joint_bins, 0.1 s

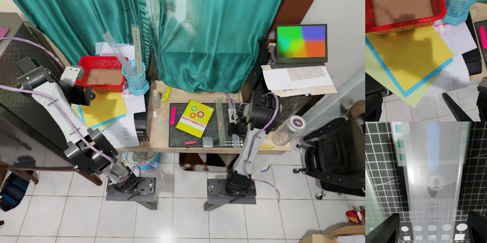R joints -15 129 58 -19 0 -16, 314 -301 25, 1 0 -100, 2 -100 0, 63. L joints 43 89 100 -81 26 49, 286 390 432, 52 -10 -85, -18 -98 1, 89. Camera -154 3 1081, 46 0 -89, 2 -100 1

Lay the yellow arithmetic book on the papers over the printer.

128 128 128 128 128 128 182 128 128 128 128 128 128 254
